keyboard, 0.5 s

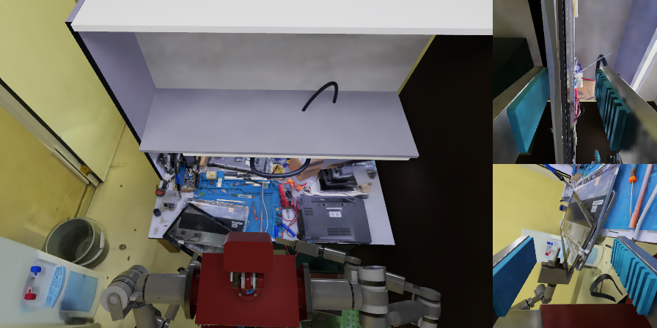R 136 1195 324, -90 27 33, 35 91 22, 59. L -243 1302 280, 35 0 94, 0 -100 0, 33. Camera 1328, -1 86 51, 100 1 0

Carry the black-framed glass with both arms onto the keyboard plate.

R> x1 L> r1 w1 x18
